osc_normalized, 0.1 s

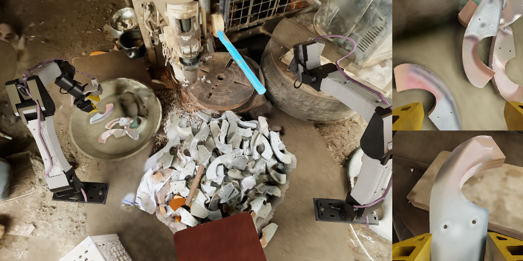R 540 -352 303, 76 -27 -58, -34 -94 0, 38. L 407 554 127, -14 -47 -87, -94 -22 27, 62. Camera -81 0 1021, 39 7 -92, 7 -100 -4

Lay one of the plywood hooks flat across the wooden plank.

[-0.002, -0.004, -0.030, 0.004, 0.007, -0.001, 1.00, -0.001, -0.005, -0.008, -0.003, -0.007, 0.001, -0.30]
